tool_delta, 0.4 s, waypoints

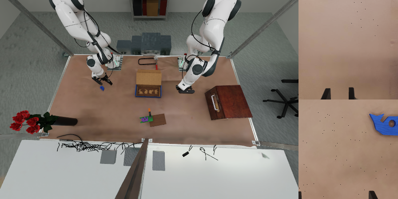R -502 943 522, -3 100 1, -80 -3 60, 83. L 306 823 365, 0 100 0, -100 0 2, 26. Camera 1063, -1 95 31, 100 1 0

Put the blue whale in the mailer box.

R545587529504499512499 L500500500500500500501
